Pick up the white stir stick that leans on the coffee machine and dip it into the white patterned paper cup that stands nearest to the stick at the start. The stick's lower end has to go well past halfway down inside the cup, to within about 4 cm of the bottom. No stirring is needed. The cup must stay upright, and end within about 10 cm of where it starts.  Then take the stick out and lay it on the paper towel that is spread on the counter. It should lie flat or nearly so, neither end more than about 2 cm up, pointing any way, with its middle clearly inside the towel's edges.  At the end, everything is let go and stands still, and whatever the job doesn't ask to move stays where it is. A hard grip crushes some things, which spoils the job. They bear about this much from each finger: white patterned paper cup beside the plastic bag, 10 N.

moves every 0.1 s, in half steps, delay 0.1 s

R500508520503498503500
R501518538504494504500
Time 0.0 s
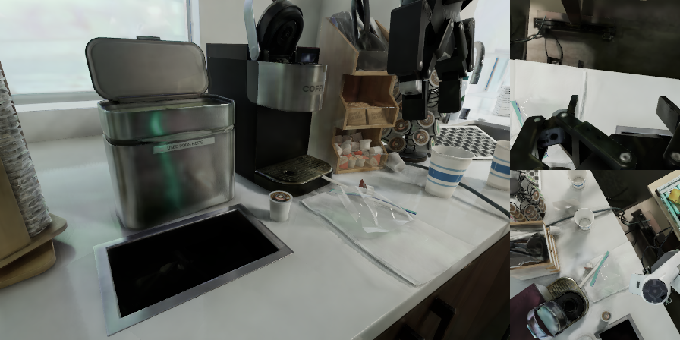C525 R552522325513597481421499439088e634434263

R503530565509490508488
R507540586510488510488
R511542585511488508490
R513544589511486508491
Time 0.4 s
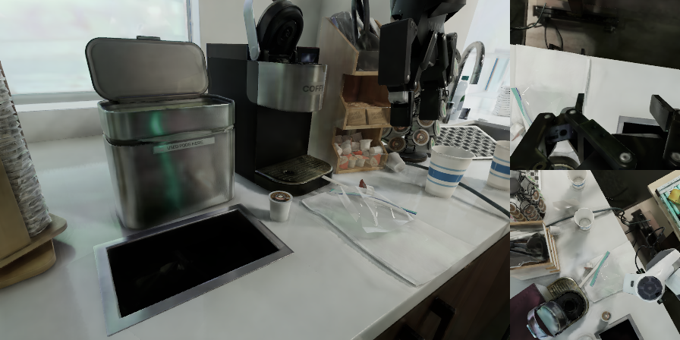C525 R551525332509598484423497437076e632435265

R510542589511486508491
R510542592513484510493
R511544593513484510492
R510544595513484510492
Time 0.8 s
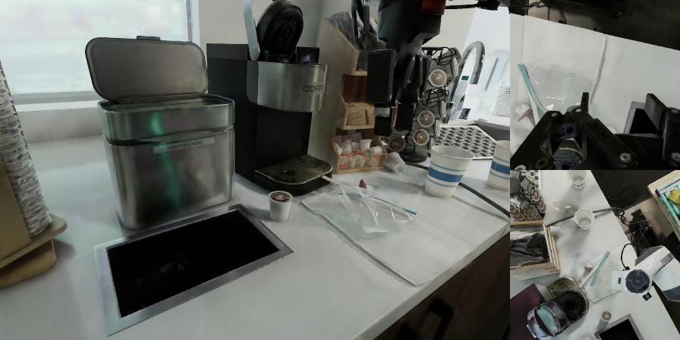C525 R551531345505599490426497433066e630435269

R511544593513484510493
R511544593513484510491
R510546595514484508491
R511544593514484508493
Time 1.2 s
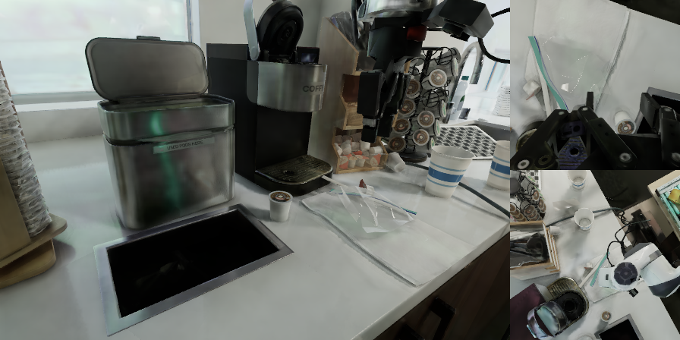C525 R552537358499600496431496428053e628435275

R510544595514484508492
R509544596514484508492
R507542595513484510493
R506544596511484508493
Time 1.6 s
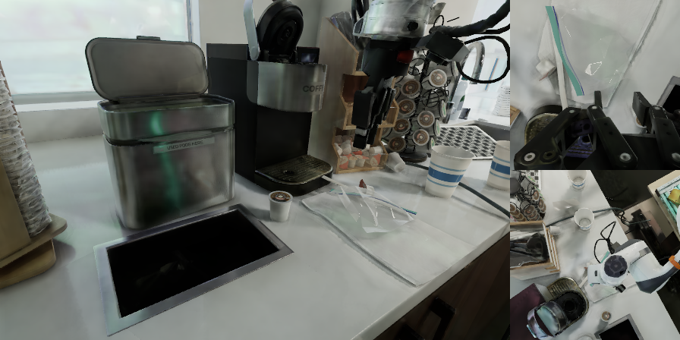C525 R553544371494600502436498424041e625437281

R503544596511486508493
R499542589509488508493
R497532568506490506500
R494530557503492506500
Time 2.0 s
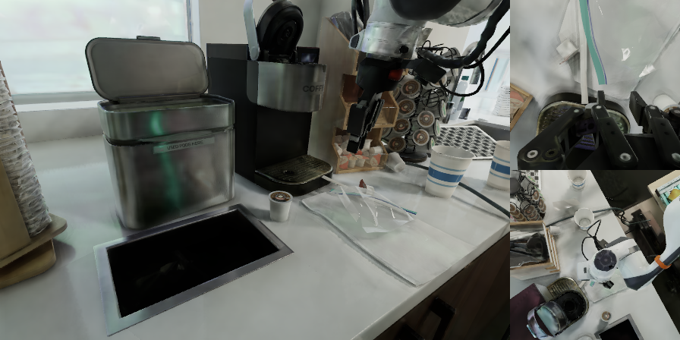C525 R555550384491599507440500420034e622439287

R494526548503494506500
R493522544501496507500
R494520540500496506500
R496518535
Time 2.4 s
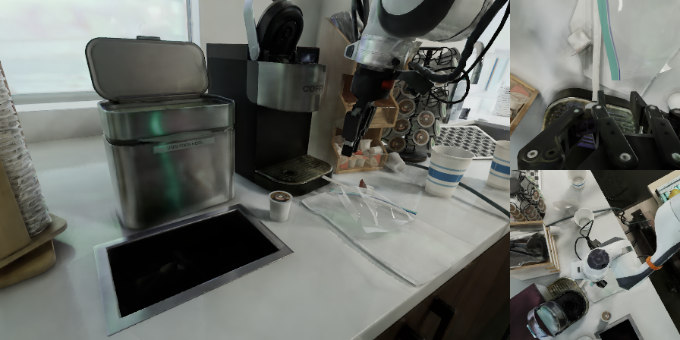C525 R555554389490599508442501419034e620441292

R496514530
R497512525
R496512524
R499512524
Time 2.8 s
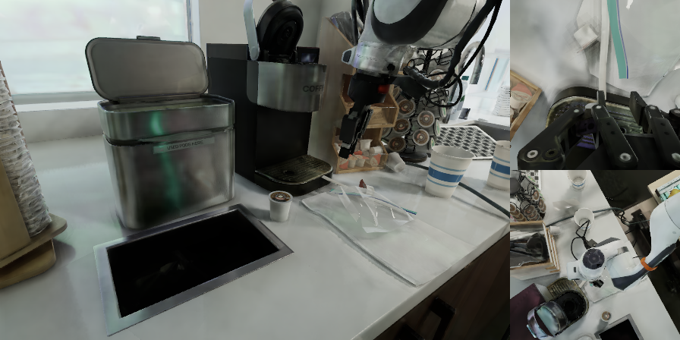C525 R554557393489599508442500418034e618443296

R499514524
R497510520
R499506516
R497504511
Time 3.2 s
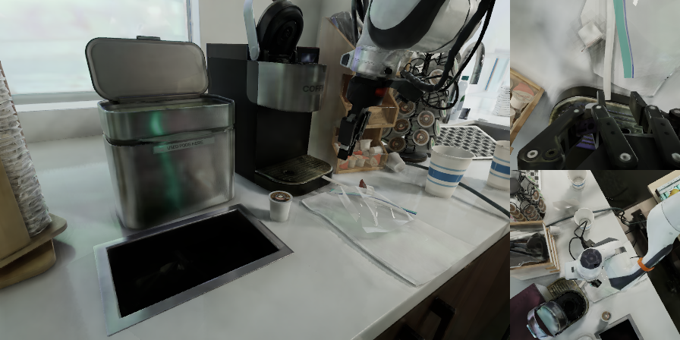C525 R555558395489599508442500418034e617444297

R499500510
R497500508
R497500508
R499502507
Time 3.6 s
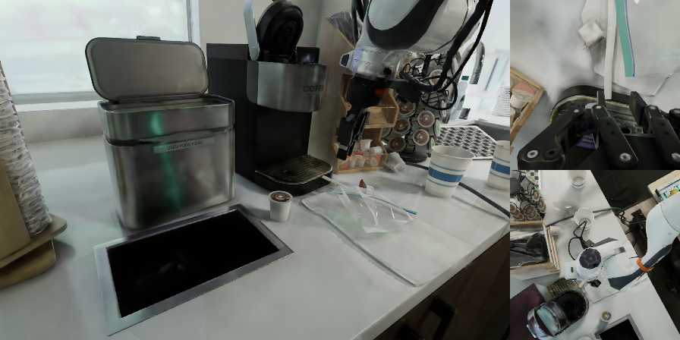C525 R554558395488599508443500418034e617444298

R500502506
hold
hold
hold
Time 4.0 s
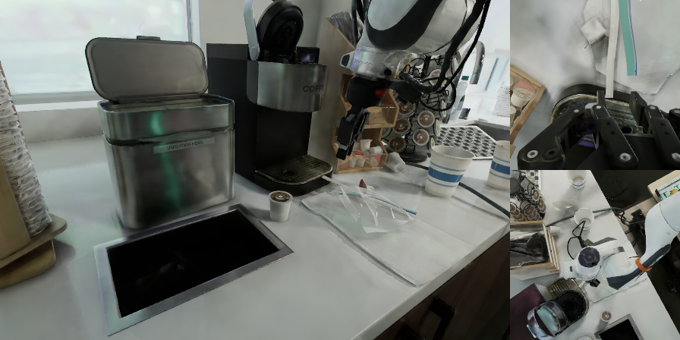C525 R554558396487599508443499418034e617444298

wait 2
R497516500501500501496
R493534501501502501495
R490558504500502500495
R489572503
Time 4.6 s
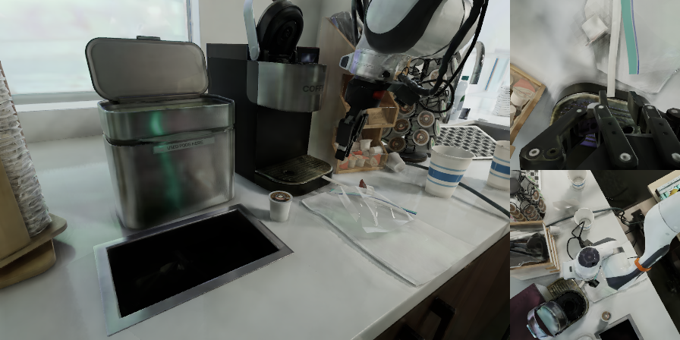C525 R554560397487599509443500418029e616445299

R487574501
R486564500
R484550499
R484536499
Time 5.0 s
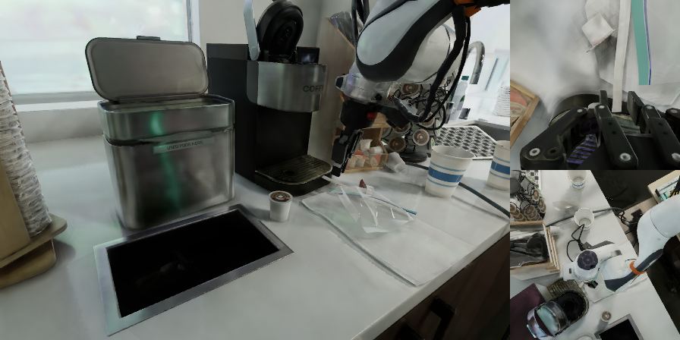C525 R553571398488599508442500418029e614448304

R486526497
R487520499
R489514497
R489514497
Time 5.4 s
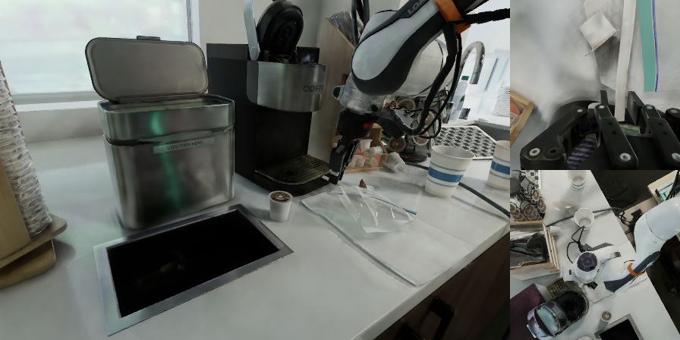C525 R553575398488599508442500418029e612450306

R489516497
R486518497
R487516496
R487510496
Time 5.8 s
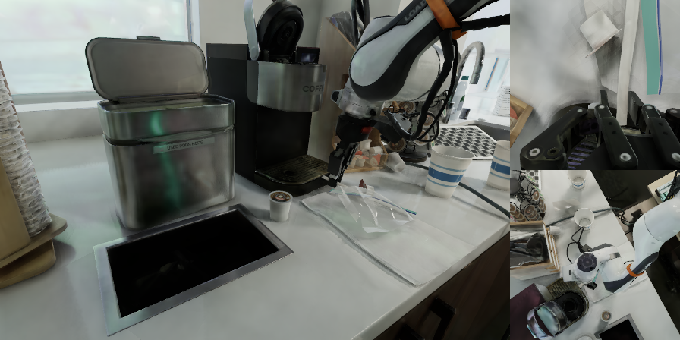C525 R553578399488599508442500418029e612451308

R490506496
R490500496
R490500496
R490500496
R492500494
R492500494
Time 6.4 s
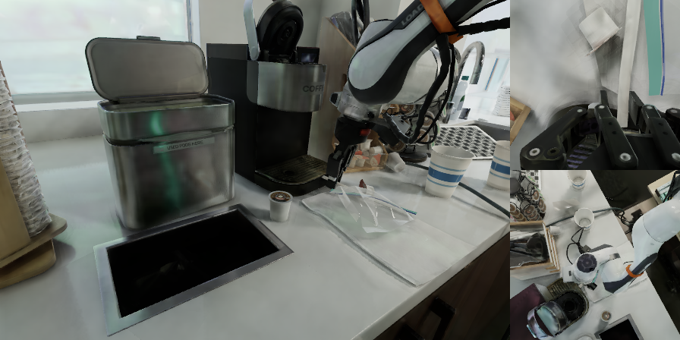C525 R552579399487599508442500418029e611452308

R496500496
hold
hold
hold
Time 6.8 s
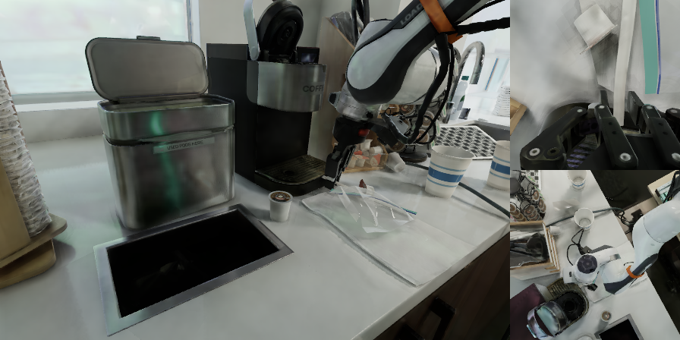C525 R551579398487599508443499418029e611452308

hold
R500500500500502500472
R500500500500502500472
R500500500501502499475
R500500500501502499485
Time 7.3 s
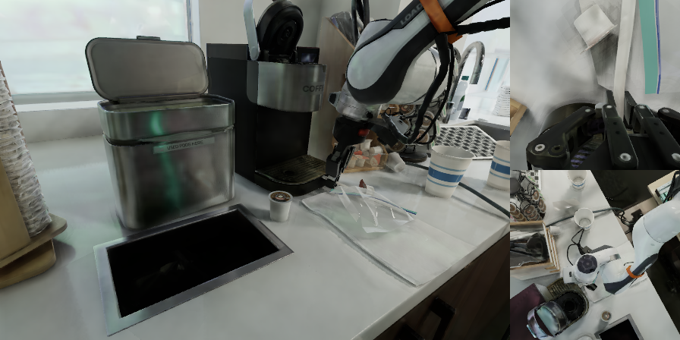C525 R551579398487599508443499418014e611452308

R500500500501500499488
R503500500501500499488
R503500500501500499488
R503500500
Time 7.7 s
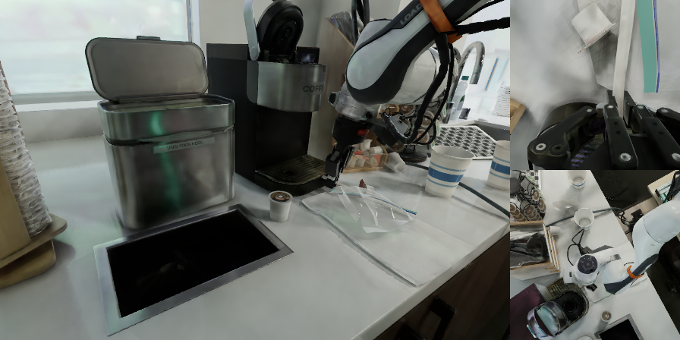C525 R551579398487599509442499419013e611452308

R504502499
R506502500
R506502500
R504496499
R503490497
R500484494
R499476493
R501464496504496507490
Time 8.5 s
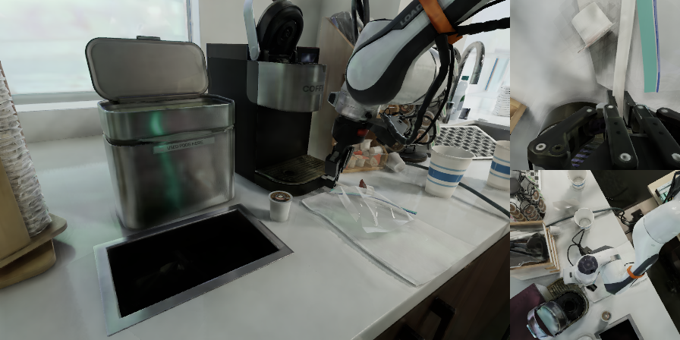C525 R550579398487599509442500419013e611451308

R506450500509494511490
R516430501513492521490
R525416497514490528490
R542392494517488534490
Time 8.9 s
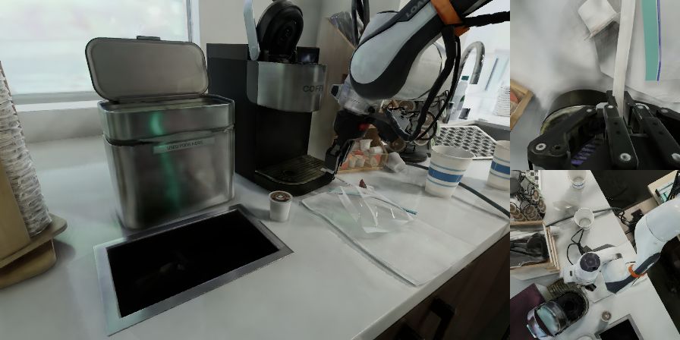C525 R550574401482597514443501418013e613449305

R557372491520486537490
R565356489521484538490
R568350486523482537490
R566348484523482537490
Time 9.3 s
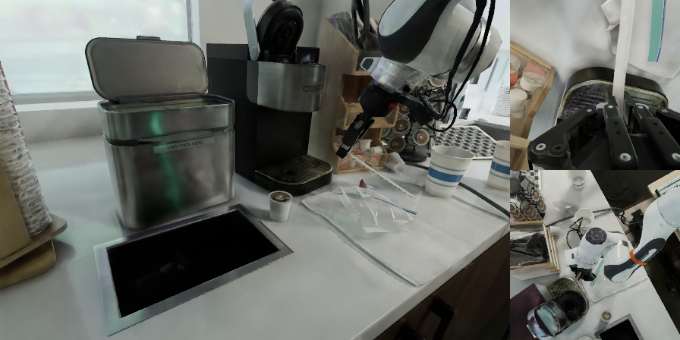C525 R557558403464591522446499416013e621443297

R562352480521480535490
R561354479520478537490
R562356483520476540490
R574364489523478542490
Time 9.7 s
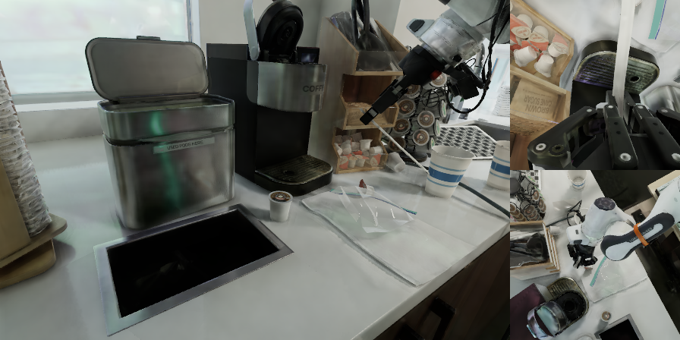C525 R567537405448580528451499413013e628437285

R582370494524480547490
R583392496524482544490
R579410497523484540490
R569424498521486538490
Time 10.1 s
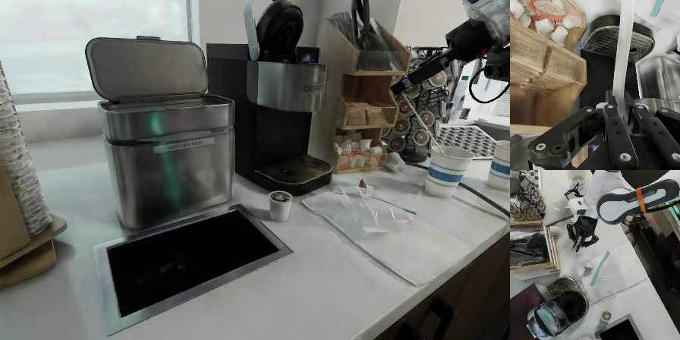C525 R581521406431565531457498410013e634435277

R565434500520488537490
R564440501521490535490
R559446506521492532490
R542454506518494527490
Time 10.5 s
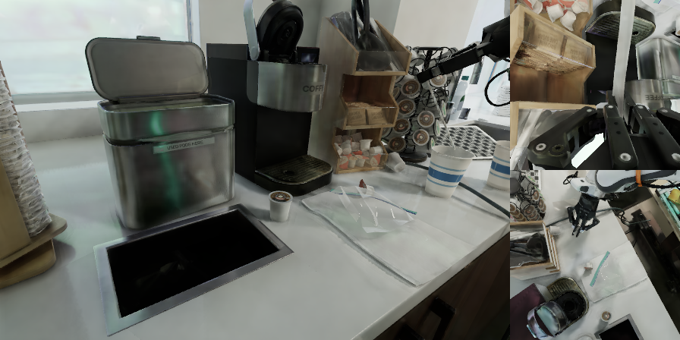C525 R593515407421552533460497409013e637435276

R533460507517494523490
R525464508517494520490
R523466508516492518490
R521466510516494518490
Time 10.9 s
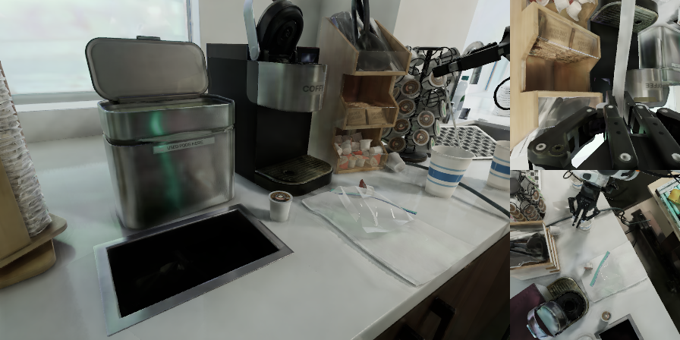C525 R600512407417543534460496408013e639435276

R518466513514494517490
R511466514514494514490
R510466516514494511490
R510464516514496511490
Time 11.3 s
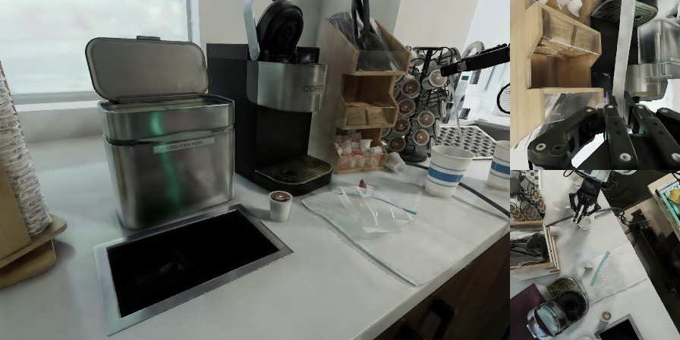C525 R604512407415539534461496408013e640435277

R511464517516496513490
R513464516514496514490
R509466514514496511490
R504468516513496510490
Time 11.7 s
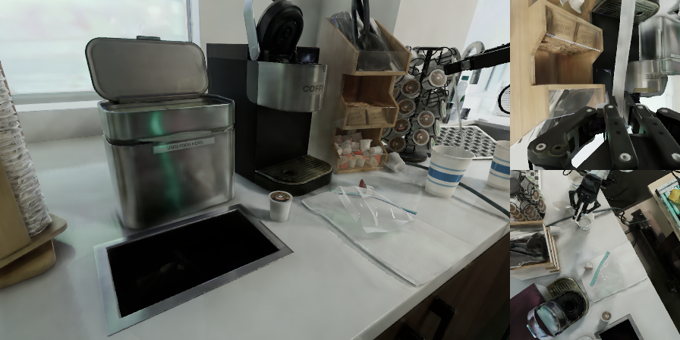C525 R606511407414536535461496408013e640436278

R500470514514496508490
R496470513513494507490
R496470513513494507490
R497470511513496507490
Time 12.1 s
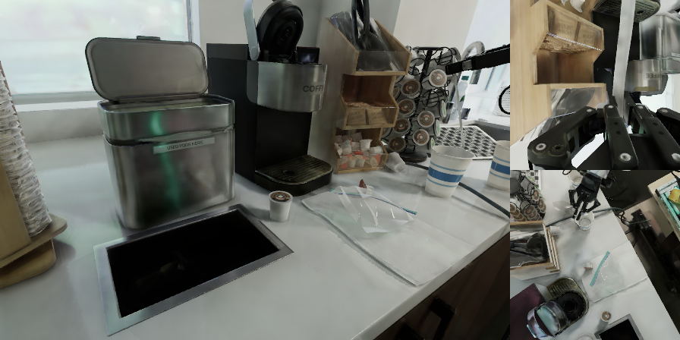C525 R606510408413535535462496408013e640436279

R500476511511498506490
R499486507507498504490
R497494503
R496498501
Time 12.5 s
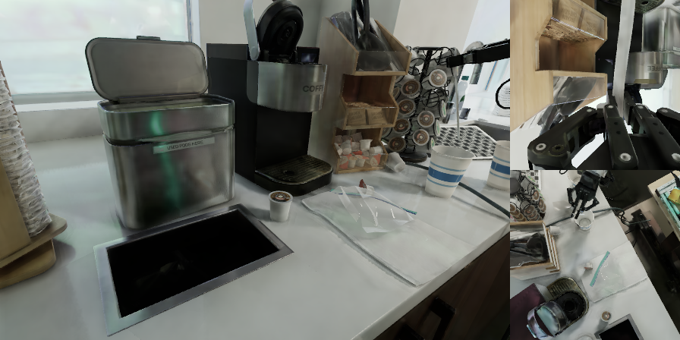C525 R607507409412531535463500407013e640436280

R497502500
R497502500
hold
hold
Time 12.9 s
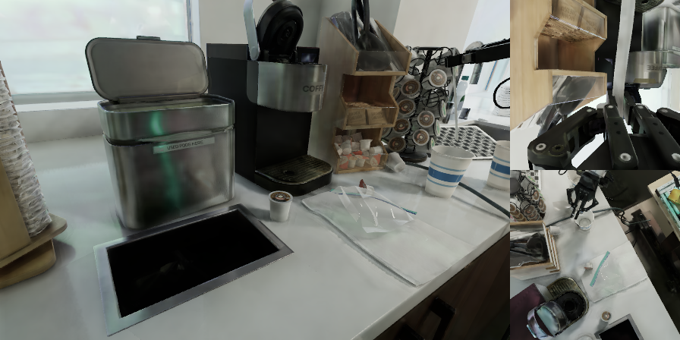C525 R606507409411531535463500407013e640436280

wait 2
R501518499
R501536499
R503564497
R503588497
R503574494
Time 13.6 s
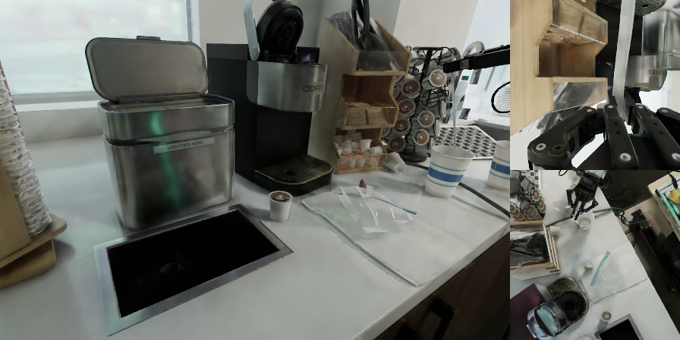C525 R606511409411531535463500407013e640437283

R503576494
R503568494
R503560494
R504556493
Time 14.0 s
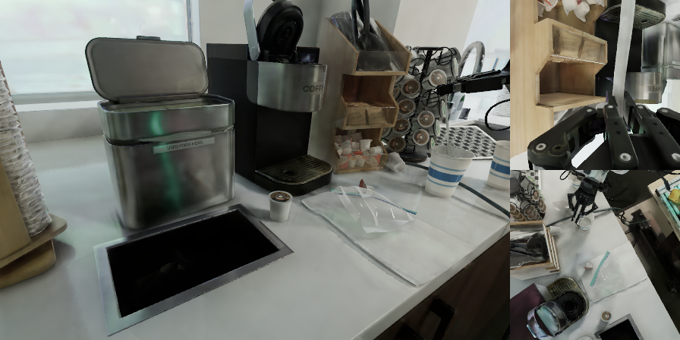C525 R606523410411531535463500407013e640438288

R503550492
R503542492
R501534493
R501526493
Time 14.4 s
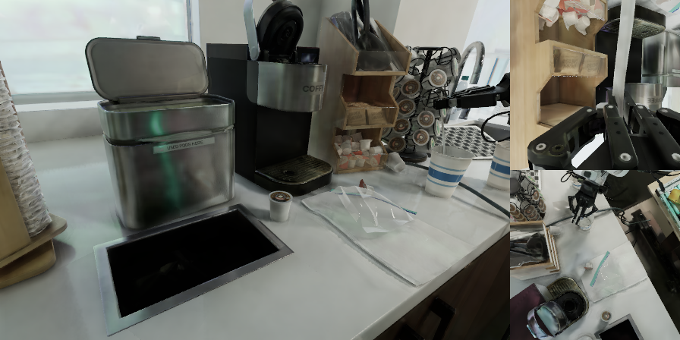C525 R607530410412531535463500407013e640439293

R500518492
R501516490
R501516490
R501518490
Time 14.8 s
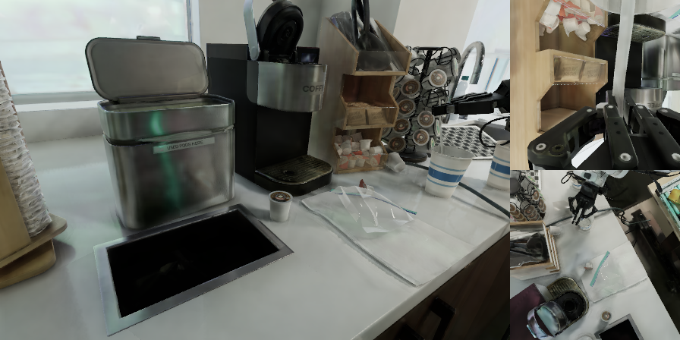C525 R607533410412531535463500407013e640440295

R501518490
R501514490
R501508490
R500504492
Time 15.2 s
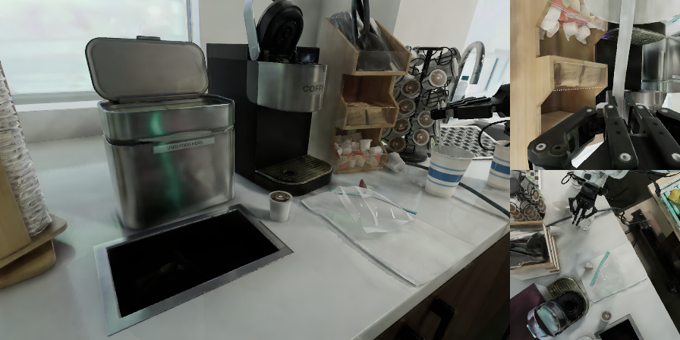C525 R607536410412531535463500407013e640441296

R500500492
R500500492
R501500493
R500498494
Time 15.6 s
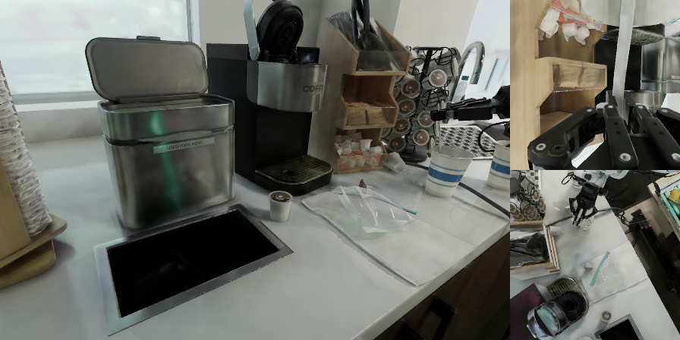C525 R607536409411531535463500407013e640441296

R499496496
R497496497
R497496497
R497496497
R497496497
R499496499
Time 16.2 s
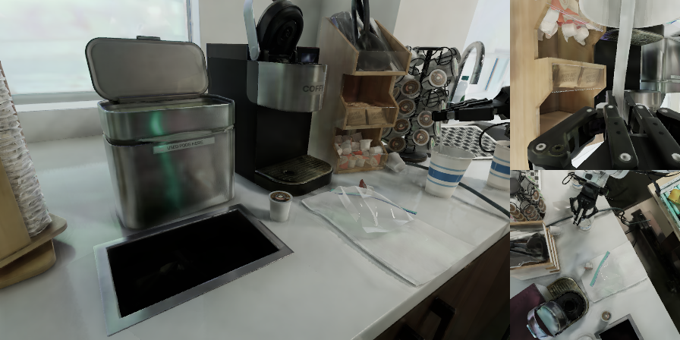C525 R607536409411530535463500407013e640441296

hold
hold
hold
hold
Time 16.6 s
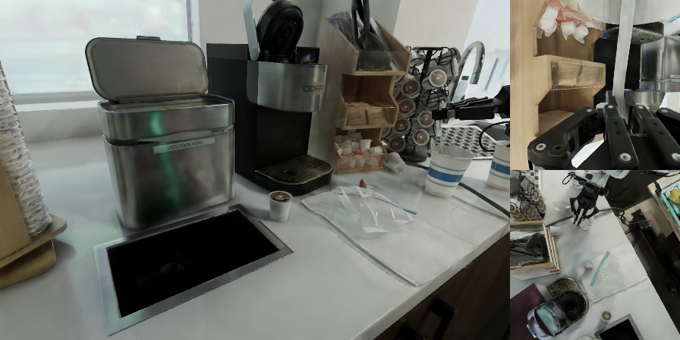C525 R607536408411530535463500407013e640440295

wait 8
R499480501499500496490
R497456503499498493490
R492414500497496489490
R489378497497492483490
R470370476497486472490
R455376455499482462490
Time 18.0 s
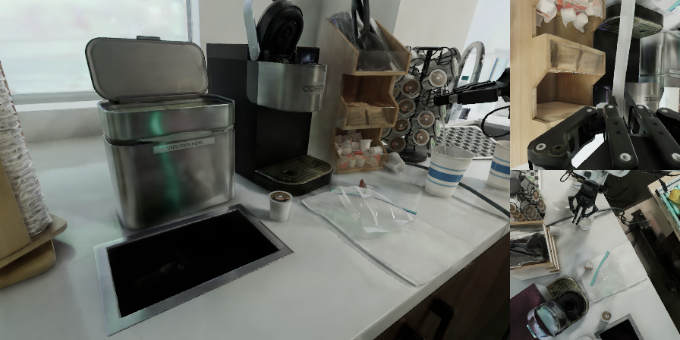C525 R606525409412534533465501406013e640438289

R442422434497480458490
R435466424497482458490
R443504424497484460490
R449534421496484462490
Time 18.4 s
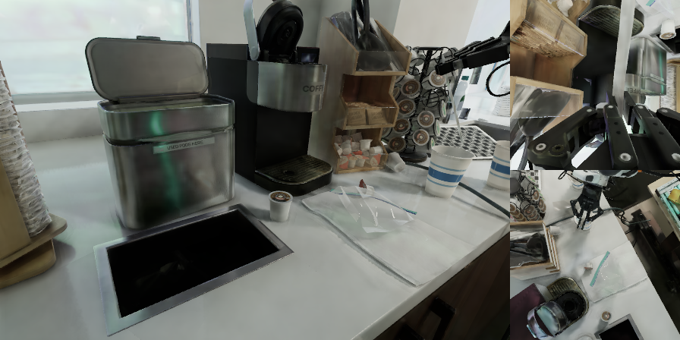C525 R597511401417549525476507403013e639435274

R455550421496484462490
R457552424496484462490
R459556425499486462490
R463558427499486462490
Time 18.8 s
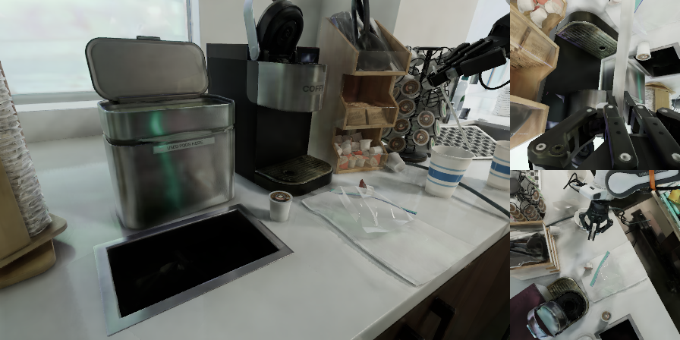C525 R588517390424563517486509401013e638434267

R465562425500486463490
R479546445500490472490
R482550448500490472490
R483556449499490470490
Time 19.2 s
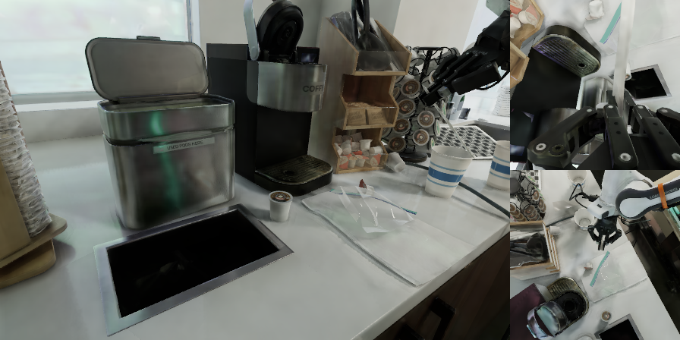C525 R582525380433574511495511401013e637434262

R479566442499488467490
R482554453500490472490
R480556452500490472490
R480558449500488469490
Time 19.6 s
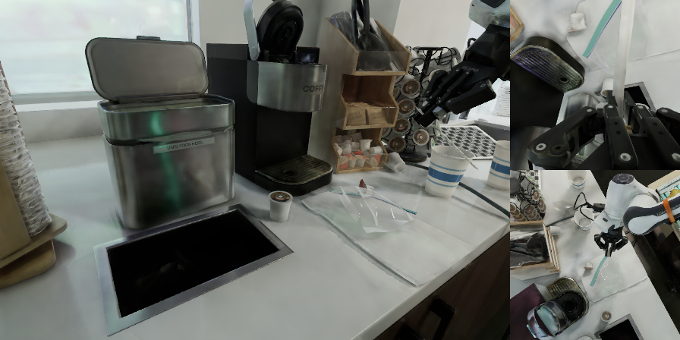C525 R578533373442581507503510401013e636435260

R477564443500488466490
R482552453500490472490
R482554453501490473490
R482556453501488470490
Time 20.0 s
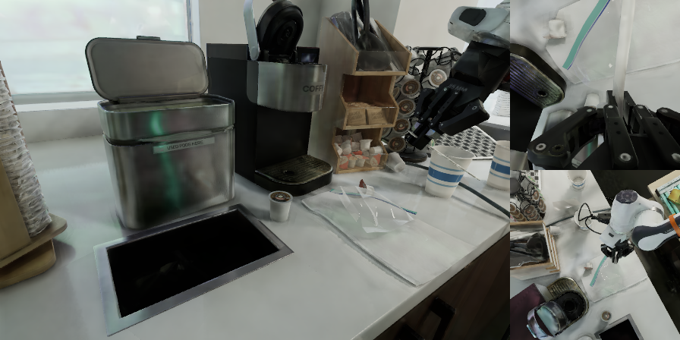C525 R573542365453588503511509401013e634435259

R479564448501488467490
R480552458501490473490
R477556458501490473490
R477562458500488472490
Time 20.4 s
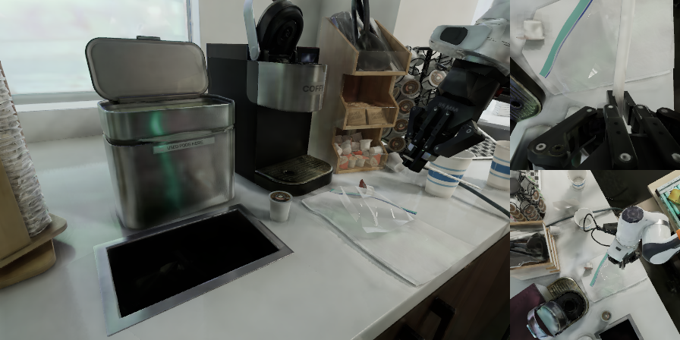C525 R570549357464593501518508402013e632435259

R473572453499486467490
R474560463499490473490
R473566468500490475490
R474570469500490475490
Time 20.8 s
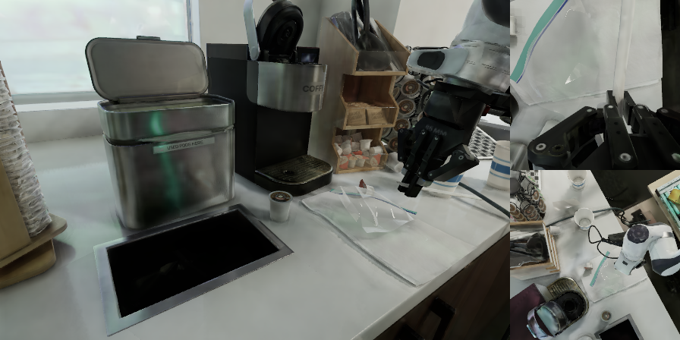C525 R566558350477597499525505403013e630435261

R474578466501488473490
R477566472500490480490
R480564483499494484490
R489558494500496489490
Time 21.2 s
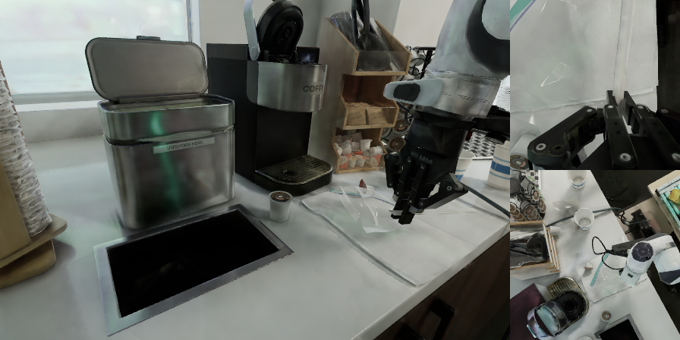C525 R563567344488599498531502405013e627435266

R492556500500498492490
R493552501499498493490
R493544501500498494490
R493534504
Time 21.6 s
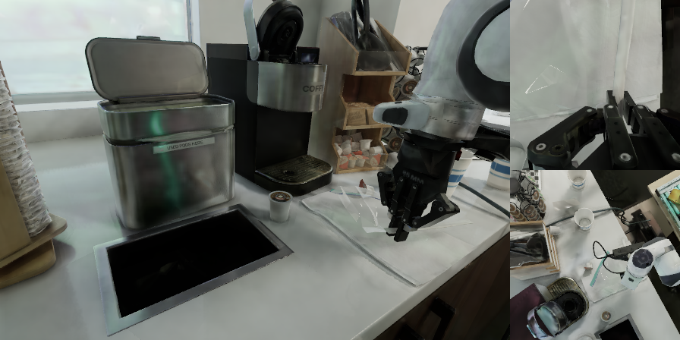C525 R563574343491600498532501405013e624436272

R493528504
R494526506
R496526507501500496490
R497526506
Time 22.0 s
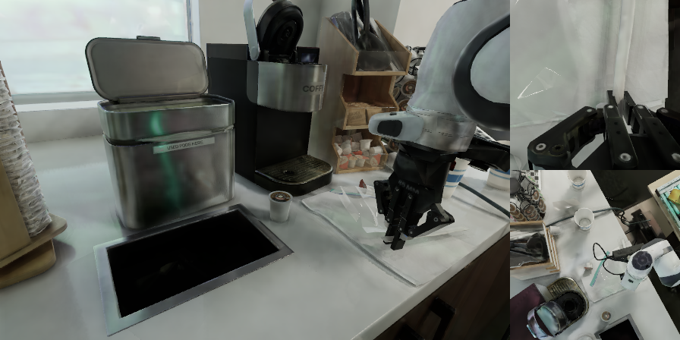C525 R562578342492600498532500405013e623436276

R497524506
R496520504
R497514506
R497508506
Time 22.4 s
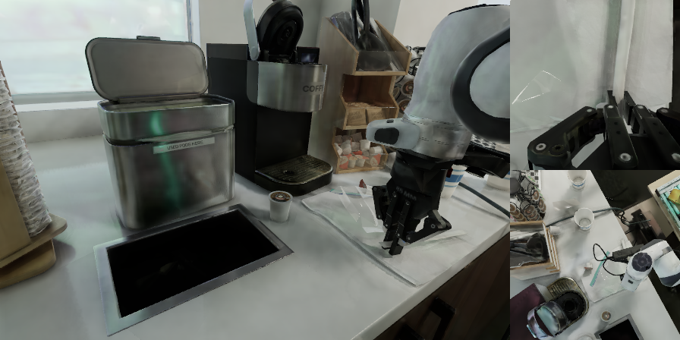C525 R562580342493600498532500405013e623437278

R497506506
R499504507
R499504507
R497504506
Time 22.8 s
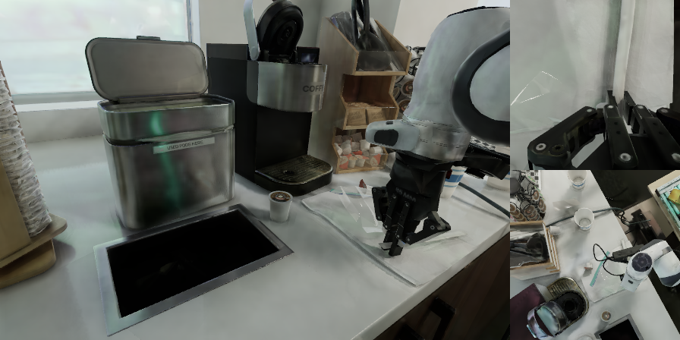C525 R562581342493600498533500405013e623437279

R496504504
R496502504
R496500504
R496500504
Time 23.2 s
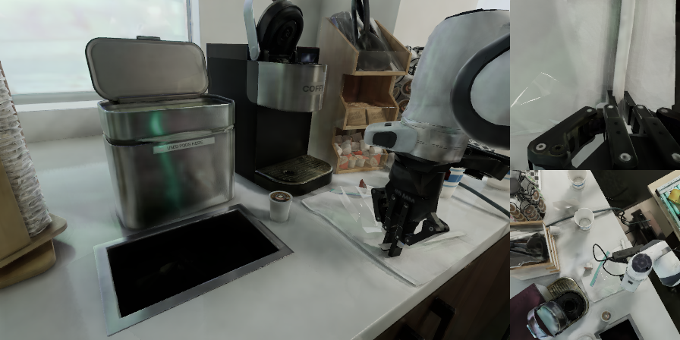C525 R562581343494600498532500405013e622437280

hold
hold
hold
R501498499499498499514
